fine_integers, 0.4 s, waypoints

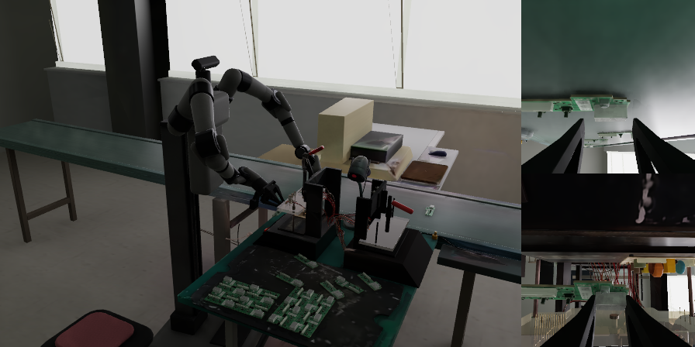R 339 -74 132, 83 -12 -55, 16 99 2, 24. L 465 352 26, 61 6 -79, -10 99 0, 39. Camera 816 -1661 864, -31 89 -34, 94 33 0
33932,-7422,13205,1887,21477,-678,2379,46498,35249,2596,-1263,24746,459,3874

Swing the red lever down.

33718,-7494,13125,1875,21566,-744,2123,45519,35444,5140,-1542,24830,365,3974
